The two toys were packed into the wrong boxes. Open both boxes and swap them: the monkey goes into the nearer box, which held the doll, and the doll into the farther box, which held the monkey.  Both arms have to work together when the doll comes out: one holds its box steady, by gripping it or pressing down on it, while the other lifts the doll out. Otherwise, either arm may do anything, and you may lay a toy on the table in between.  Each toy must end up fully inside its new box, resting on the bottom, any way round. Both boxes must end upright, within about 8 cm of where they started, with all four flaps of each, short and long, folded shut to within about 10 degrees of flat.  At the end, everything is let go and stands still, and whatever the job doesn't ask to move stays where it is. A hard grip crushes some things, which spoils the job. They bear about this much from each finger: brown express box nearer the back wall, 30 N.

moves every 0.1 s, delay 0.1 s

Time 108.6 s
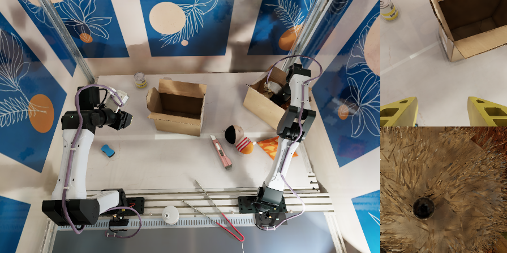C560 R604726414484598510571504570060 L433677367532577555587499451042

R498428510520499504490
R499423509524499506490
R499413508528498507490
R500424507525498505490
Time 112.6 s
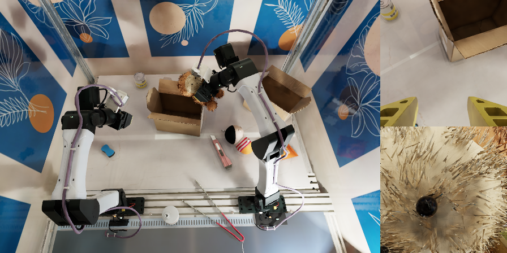C560 R505671393438575523537503593060 L433677367532577555587499451042

R458487511507491511490
R460485509508491511490
R469486509508492512490
R478484511509492512490
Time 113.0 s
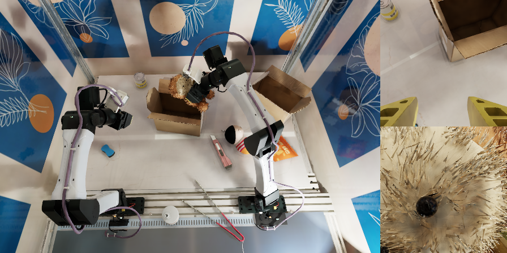C560 R496676394435574517531506595060 L433677367532577555587499451042

R481486514509493511490
R483491514508493510490
R484492514508493509490
R486487513509494509490
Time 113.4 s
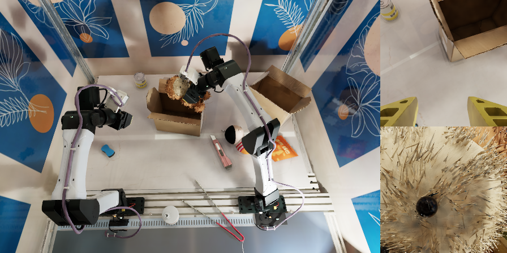C560 R492679395431572512527509596060 L433677367532577555587499451042

R487485512509494509490
R488484513509494509490
R489484514510494509490
R490481514510495509490
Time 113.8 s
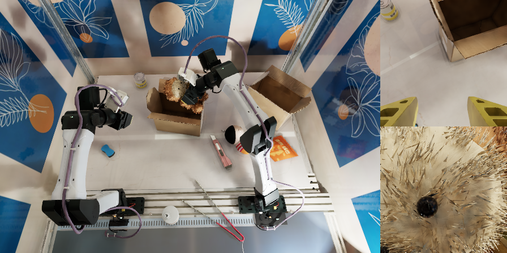C560 R490682396430571508523511597060 L433677367532577555587499451042

R492477512511496509490
R492474511511497509490
R493473510511497508490
R493474510511498508490
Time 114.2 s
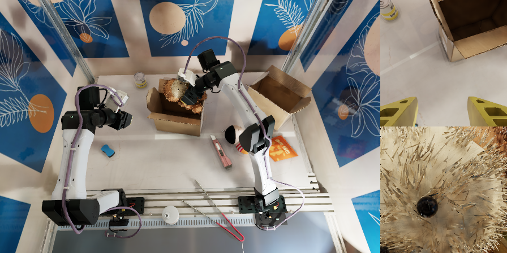C560 R489684397429570507521511597060 L433677367532577555587499451042

R494474509511498508490
R494475509510498508490
R495477508509498507490
R497480505507499505490
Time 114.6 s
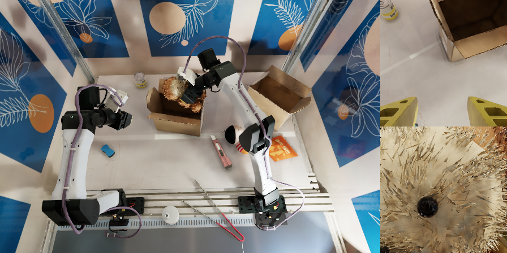C560 R488682398427568509520509598060 L433677367532577555587499451042

R498483503506499504490
R499488501504500502490
R500492499
R501493498
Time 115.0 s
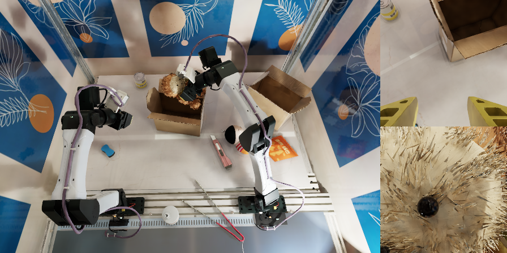C560 R487679400425565511518505598060 L433677367532577555587499451042

R501493498
R501494498
R501494498
R501495498
R501497498
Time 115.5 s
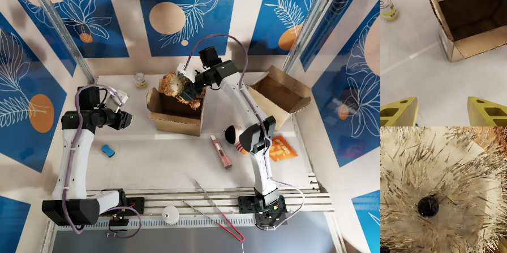C560 R487678400424564512518504598059 L433677367532577555587499451042

R501499499
hold
R501503500
R501504500
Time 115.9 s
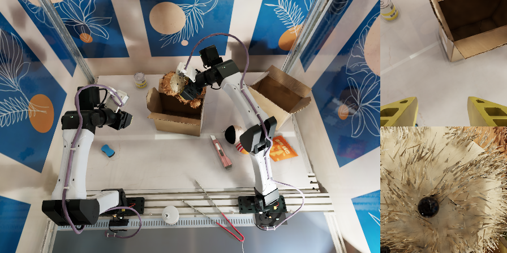C560 R488677400424564512518503598059 L433677367532577555587499451042

R501504500
R501504500
R501504500
R501504500
R501504500
R497518501498500495490
R493533501497500492490
R490546503496501489490
R489545503496500490490
R492558500493499486490
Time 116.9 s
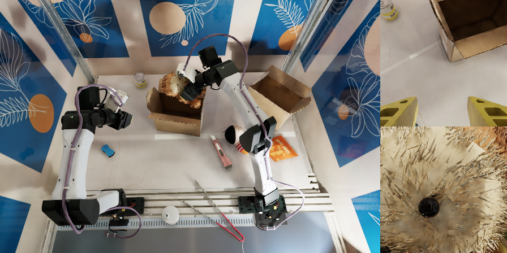C560 R487678400427567514520501598059 L433677367532577555587499451042

R496569499491499483490
R501574498490500481490
R500575497491499479490
R499575498493499478490
